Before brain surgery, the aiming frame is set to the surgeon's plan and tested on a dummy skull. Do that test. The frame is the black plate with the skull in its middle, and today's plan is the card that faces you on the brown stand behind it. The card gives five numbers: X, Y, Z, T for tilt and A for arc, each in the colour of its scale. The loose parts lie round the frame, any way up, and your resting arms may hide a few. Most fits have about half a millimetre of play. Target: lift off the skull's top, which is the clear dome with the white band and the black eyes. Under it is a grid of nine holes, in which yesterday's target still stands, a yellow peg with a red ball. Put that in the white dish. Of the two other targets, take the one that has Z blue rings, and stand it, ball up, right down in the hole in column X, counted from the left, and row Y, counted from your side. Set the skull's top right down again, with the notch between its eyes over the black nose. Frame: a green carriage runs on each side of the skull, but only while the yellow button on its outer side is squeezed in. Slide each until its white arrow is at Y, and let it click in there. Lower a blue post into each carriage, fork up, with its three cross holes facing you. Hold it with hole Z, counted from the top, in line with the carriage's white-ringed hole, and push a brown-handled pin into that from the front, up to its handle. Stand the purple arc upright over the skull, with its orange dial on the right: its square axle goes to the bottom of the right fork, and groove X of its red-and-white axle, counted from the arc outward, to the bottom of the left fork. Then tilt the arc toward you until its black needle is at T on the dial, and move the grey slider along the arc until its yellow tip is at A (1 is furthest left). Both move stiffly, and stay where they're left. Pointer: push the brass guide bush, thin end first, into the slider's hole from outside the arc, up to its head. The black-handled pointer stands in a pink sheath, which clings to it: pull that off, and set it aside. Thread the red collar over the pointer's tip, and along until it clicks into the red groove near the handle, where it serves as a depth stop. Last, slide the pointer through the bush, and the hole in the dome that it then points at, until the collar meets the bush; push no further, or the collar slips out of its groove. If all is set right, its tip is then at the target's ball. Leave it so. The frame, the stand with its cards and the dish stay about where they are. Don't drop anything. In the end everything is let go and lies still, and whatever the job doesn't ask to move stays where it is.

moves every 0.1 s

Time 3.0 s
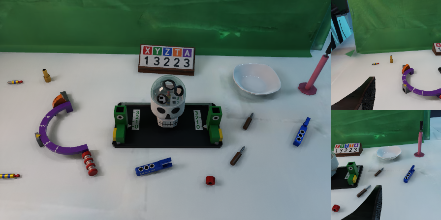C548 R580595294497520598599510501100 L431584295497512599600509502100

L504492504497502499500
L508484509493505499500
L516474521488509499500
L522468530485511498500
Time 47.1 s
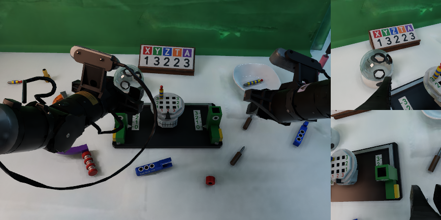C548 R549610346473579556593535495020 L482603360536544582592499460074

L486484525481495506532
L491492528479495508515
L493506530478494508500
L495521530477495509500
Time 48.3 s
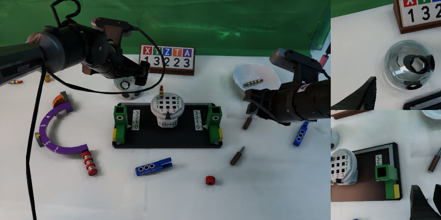C548 R549610346473579556593535495020 L479615381517579558596500471098

L498516504497499501500
L498514504
L499512503498500501500
L499512503
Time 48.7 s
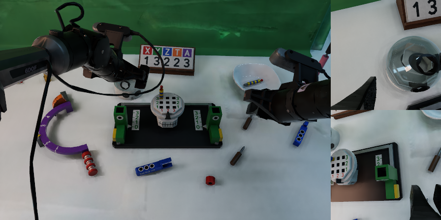C548 R549610346473579556593535495020 L478620382516581556596500472098

L499511503498499501500
L499511503
L499508502
L499506500
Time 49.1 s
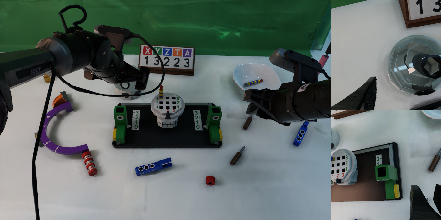C548 R549610346473579556593535495020 L478622383515582556596501472098

L500504500
L500504500
L500503500
L500504500
L499503500
L500502499
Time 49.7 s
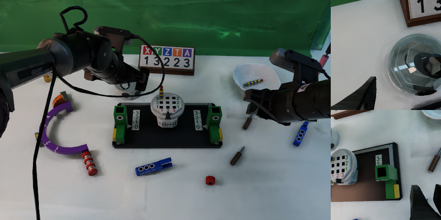C548 R549610346473579556593535495020 L478623383515582555596501473098

hold
hold
L501508505
L504515510
L505520513499499500500
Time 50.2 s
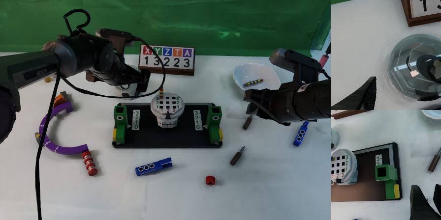C548 R549610346473579556593535495020 L478626384515582555596501473098

L506521515
L504518514
L503516512
L502511509
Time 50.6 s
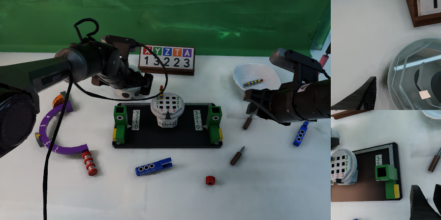C548 R549610346473579556593535495020 L480633389514583554596501474098

L502508507
L502503505
L502500503
L501499502
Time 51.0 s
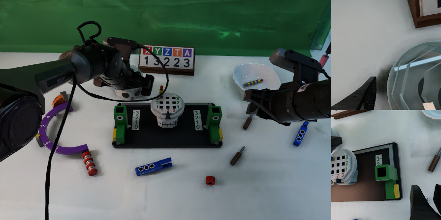C548 R549610346473579556593535495020 L480635390514583554596501474098

hold
hold
hold
L501499500501500499470
L501499500501500499470
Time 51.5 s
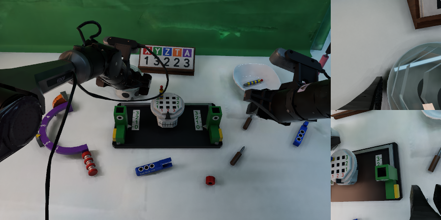C548 R549610346473579556593535495020 L480634390514583555596501474082

L500499500501500500483
L500500500501500500489
L500500500500500500489
L500500499500500499489
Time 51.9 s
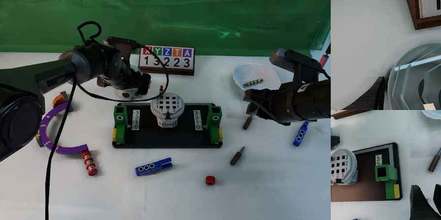C548 R549610346473579556593535495020 L480634390514582555596501474080

L500494499
L500489499
L500482499
L500475499
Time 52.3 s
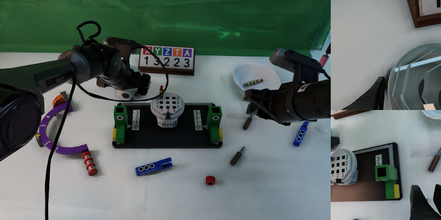C548 R549610346473579556593535495020 L480634390514583554596501474080

L500476501
L501477503
L502479506504500499490
L502480506504500499490
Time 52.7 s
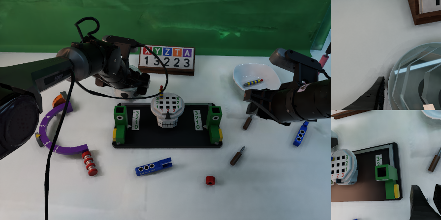C548 R549610346473579556593535495020 L480633388514584552596501474080

L502481506504500499490
L502481506503500499490
L502483505503500499490
L501489503
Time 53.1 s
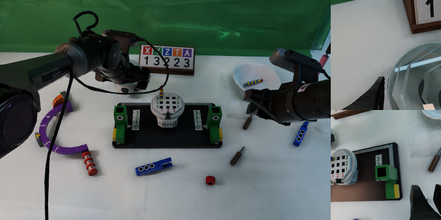C548 R549610346473579556593535495020 L480629390514583554597501474080

L501495501
hold
hold
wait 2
L505493501501501499490
